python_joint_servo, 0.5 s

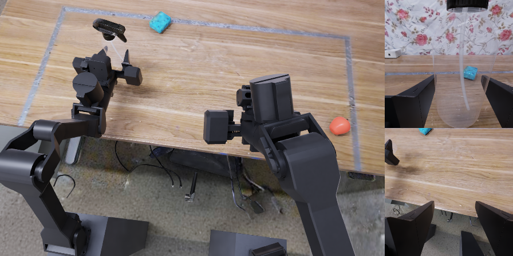R joints 22 76 86 -65 0 14, 300 -129 264, 53 22 -82, 18 -97 -14, 55. L joints -3 115 49 63 1 0, 524 225 127, 100 -6 -6, -6 -100 0, 55. Camera 71 -43 812, 34 2 -94, 12 -99 2
right.servo_j([0.390, 1.323, 1.502, -1.138, 0.004, 0.246])
right.gripper.move(0.055)
left.servo_j([-0.048, 2.010, 0.848, 1.100, 0.011, 0.005])
left.gripper.move(0.055)

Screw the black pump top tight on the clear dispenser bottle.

left.servo_j([0.071, 2.305, 0.976, 1.261, 0.019, 0.006])
left.gripper.move(0.015)
